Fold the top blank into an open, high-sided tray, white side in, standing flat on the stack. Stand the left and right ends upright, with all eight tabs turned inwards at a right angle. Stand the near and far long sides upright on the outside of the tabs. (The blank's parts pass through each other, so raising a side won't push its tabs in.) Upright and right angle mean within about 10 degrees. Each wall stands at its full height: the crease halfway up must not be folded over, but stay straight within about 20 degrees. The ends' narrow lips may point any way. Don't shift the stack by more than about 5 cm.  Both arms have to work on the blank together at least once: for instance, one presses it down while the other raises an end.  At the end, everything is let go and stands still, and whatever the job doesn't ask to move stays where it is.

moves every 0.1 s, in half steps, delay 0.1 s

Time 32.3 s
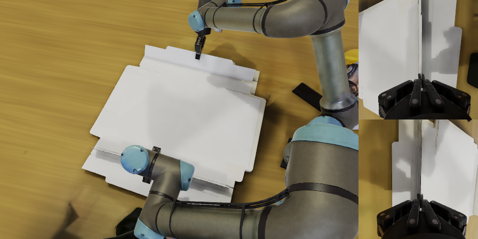C558 R523748495487591460472458414003 L479745357510594532471534411003

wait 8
R499486496506500498497 L503488503496500501497
R499470492509500496497 L505474507492500501497
R500456483516500496497 L510460509488500502497
R501450480516500496497 L511456511489500504497
R502452471518500495497 L518456512489500504497
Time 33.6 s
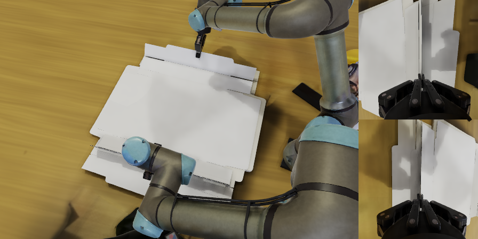C558 R523743493489593465471463411003 L480741358509596527471529409003

R503452469518500495497 L518456514487500505497
R504456460518500495497 L524458517487500505497
R505458457518500495497 L524462517487500505497
R503468458515500494497 L522470517489500504497
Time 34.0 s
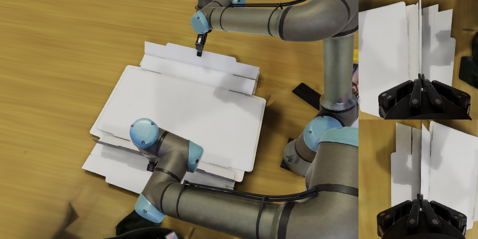C558 R524736488492597475470474408003 L483734360506598519470520407003

R502474465514500497497 L517478515491500504497
R502480471510500498497 L516482513493500503497
R500484478508500499497 L513486510
R500486477507500497497 L513486512494500502497
